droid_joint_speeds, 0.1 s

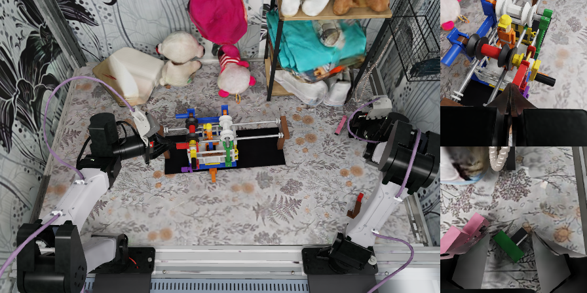R joints -27 119 48 46 -29 -11, 458 -449 19, 93 8 -37, 7 -100 -2, 54. L joints -3 68 35 4 59 24, 289 156 179, 42 -87 -26, -90 -44 0, 0. Camera -157 -10 963, 49 3 -87, 1 -100 -3

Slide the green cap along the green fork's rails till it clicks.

[-0.01, -0.01, -0.02, 0.04, -0.12, -0.13, 0.84, 0.00, -0.01, -0.02, 0.01, 0.00, 0.00, 1.00]
